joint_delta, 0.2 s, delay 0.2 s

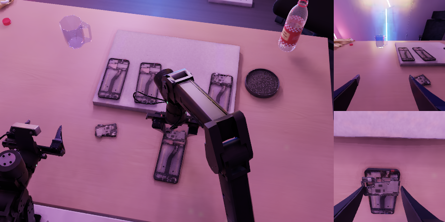R joints 35 123 102 -67 1 35, 337 -63 41, -3 1 -100, 0 -100 -1, 65. L joints 3 0 -1 -3 2 1, 247 301 132, 99 0 -12, 0 -100 -2, 88. Camera -227 -137 1066, 53 9 -84, 17 -99 0

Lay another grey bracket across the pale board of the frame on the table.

R501504499504505505490
